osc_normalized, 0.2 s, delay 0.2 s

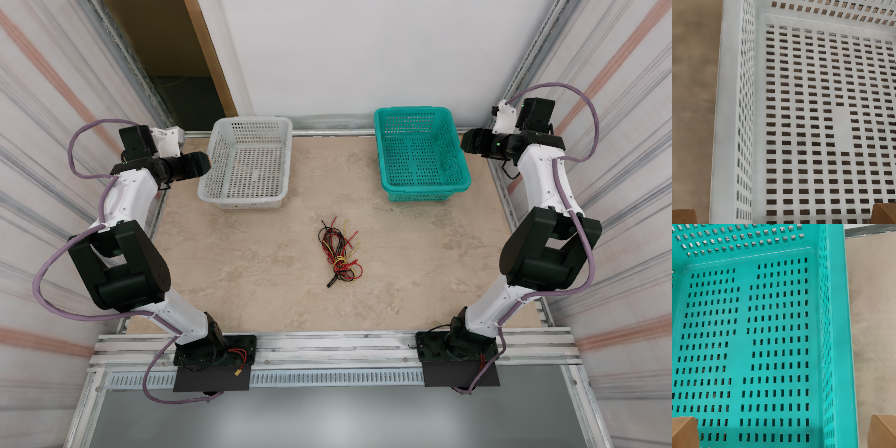R 486 -389 226, 73 19 -66, 2 -97 -25, 54. L 462 383 188, 72 -17 -67, -1 -97 24, 55. Camera -114 -1 851, 49 0 -87, -2 -100 -1

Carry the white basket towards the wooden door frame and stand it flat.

done
